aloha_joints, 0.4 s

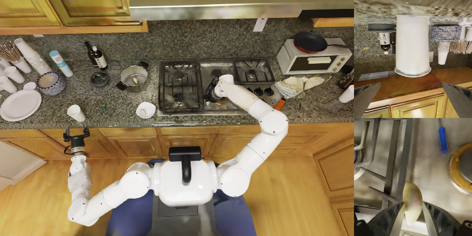R joints 32 -47 -38 -86 153 47 -33, 546 -180 68, 33 18 -93, 13 -98 -14, 24. L joints 145 -34 -121 -79 104 38 17, 378 672 79, 95 29 15, -29 96 1, 84. Camera -160 18 1092, 49 1 -87, 0 -100 -2
[2.525, -0.587, -2.119, -1.372, 1.811, 0.655, 0.294, 0.99, 0.553, -0.816, -0.663, -1.502, 2.676, 0.828, -0.580, 0.28]

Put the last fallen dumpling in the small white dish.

[2.525, -0.587, -2.119, -1.372, 1.811, 0.655, 0.294, 1.00, 0.666, -0.989, -0.633, -1.488, 2.709, 0.882, -0.474, 0.24]
